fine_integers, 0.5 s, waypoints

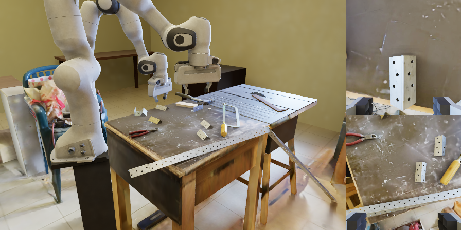R 457 -348 252, -1 0 -100, 100 5 -1, 76. L 443 171 65, -1 0 -100, -83 -56 0, 65. Camera 42 -1251 521, 30 88 -36, 95 -32 0
45690,-34837,25202,-21571,-22731,122,7582,44299,17075,6454,27734,-14700,-71,6453

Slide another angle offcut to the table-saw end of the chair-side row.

45556,-34823,25091,-21557,-22714,148,7760,44816,16671,3505,27757,-14659,-36,6432
